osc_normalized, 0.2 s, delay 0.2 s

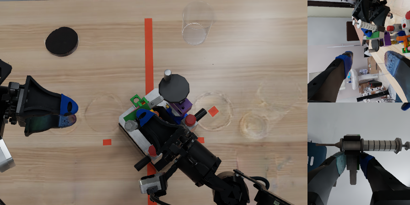R 297 11 228, 69 72 9, -25 12 96, 18. L 285 116 280, -11 -96 -25, -6 26 -97, 43. Camera 129 -4 816, 30 -1 -95, -4 -100 0

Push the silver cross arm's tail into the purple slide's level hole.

[0.000, 0.000, 0.000, 0.000, 0.000, 0.000, 1.00, -0.018, 0.015, -0.036, -0.076, 0.162, 0.111, 0.06]
